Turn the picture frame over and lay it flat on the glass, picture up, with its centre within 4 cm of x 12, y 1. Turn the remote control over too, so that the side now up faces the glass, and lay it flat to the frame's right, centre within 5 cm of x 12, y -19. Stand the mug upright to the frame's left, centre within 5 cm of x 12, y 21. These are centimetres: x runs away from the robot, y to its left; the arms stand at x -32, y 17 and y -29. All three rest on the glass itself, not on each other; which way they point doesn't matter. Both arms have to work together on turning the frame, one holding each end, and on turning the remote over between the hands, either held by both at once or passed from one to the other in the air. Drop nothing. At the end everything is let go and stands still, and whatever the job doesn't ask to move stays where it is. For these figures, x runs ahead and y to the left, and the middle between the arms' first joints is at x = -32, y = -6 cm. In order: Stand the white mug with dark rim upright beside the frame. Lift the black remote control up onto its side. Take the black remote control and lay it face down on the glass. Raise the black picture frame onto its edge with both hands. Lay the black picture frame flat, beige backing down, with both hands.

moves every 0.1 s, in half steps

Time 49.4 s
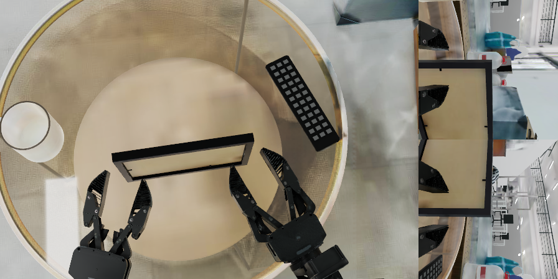C575 R512711299450497587587499550022e580653215 L466710293523497597597502477022e441652191

R486504489 L523502496500506502500
R486504487 L521500496500506500500
R484504487 L521500494500506500500
R484504487 L521502494500506500500
R484504487 L521502494500506500500
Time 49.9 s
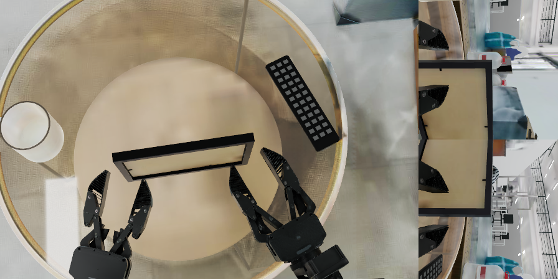C575 R512711299451497587587500549022e580653216 L466710293523497597597502477022e441652191

R484504487 L521502496500506500500
R484504487 L521500496500506502500
R484504487 L521500496500506502500
R484504487 L521502494500506500500
R484504487 L521502494500506500500
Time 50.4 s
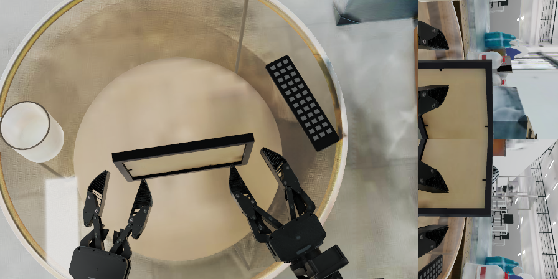C575 R512711299451497587587500549022e580653216 L466710293523497597597502477022e441652191

R486504487 L521500496
R486504487 L521500496500506500500
R484504487 L521502494500506500500
R484504487 L521502494500506500500
R484502487 L521500496
